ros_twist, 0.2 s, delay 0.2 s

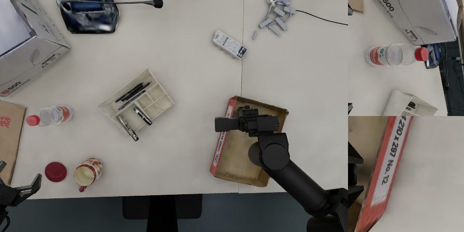R 395 -307 50, 0 -9 -100, 100 9 0, 33. L 251 441 200, 74 -28 -61, -36 -93 -1, 107. Camera 498 -3 877, -13 -4 -99, 2 -100 4

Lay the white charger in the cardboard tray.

right_twist: {linear: {x: 0.001, y: -0.002, z: -0.001}, angular: {x: 0.00, y: 0.00, z: 0.00}}
right_gripper: {position: 0.022}
left_twist: {linear: {x: 0.000, y: 0.000, z: 0.000}, angular: {x: 0.00, y: 0.00, z: 0.00}}
left_gripper: {position: 0.107}
